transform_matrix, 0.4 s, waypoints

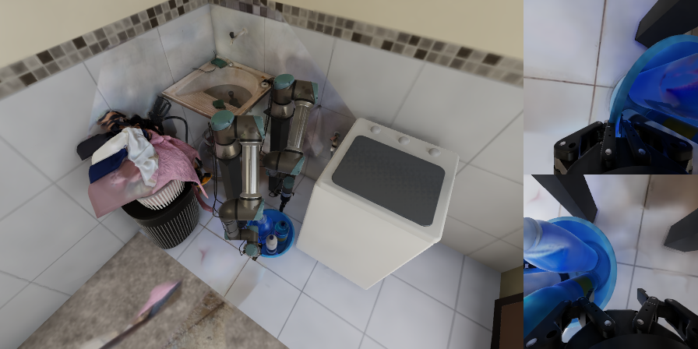R -245 -36 -678, -2 11 -99, 34 -93 -11, 88. L -323 319 -803, 9 -33 -94, 29 -90 34, 8. Camera -784 774 1001, 42 -44 -79, -72 -69 0
right matrix: 0.939 0.342 -0.022 -0.245 0.342 -0.933 0.114 -0.036 0.018 -0.115 -0.993 -0.678; gripper: 0.088
left matrix: 0.954 0.287 0.088 -0.323 0.300 -0.897 -0.326 0.319 -0.014 0.337 -0.941 -0.803; gripper: 0.008

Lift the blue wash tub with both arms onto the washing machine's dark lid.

right matrix: 0.950 0.305 -0.060 -0.241 0.311 -0.936 0.163 -0.027 -0.007 -0.173 -0.985 -0.705
left matrix: 0.954 0.288 0.087 -0.323 0.300 -0.897 -0.324 0.319 -0.015 0.336 -0.942 -0.803; gripper: 0.000
